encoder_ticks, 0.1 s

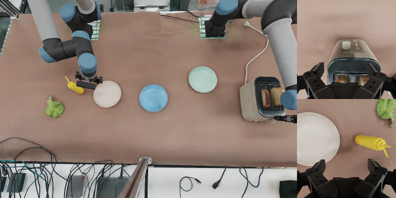R joints -165 -77 100 -103 -110 23, 489 -347 209, -7 -38 -92, -11 -92 38, 85. L joints -176 -44 44 -78 -88 8, 732 726 227, -20 1 -98, -6 -100 0, 85. Camera 824 43 1046, -25 -4 -97, 1 100 -4
168,1177,3180,874,792,2314,85,51,1545,2551,1157,1045,2133,85

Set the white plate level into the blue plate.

312,1328,3123,813,711,2333,85,51,1545,2551,1157,1045,2133,85
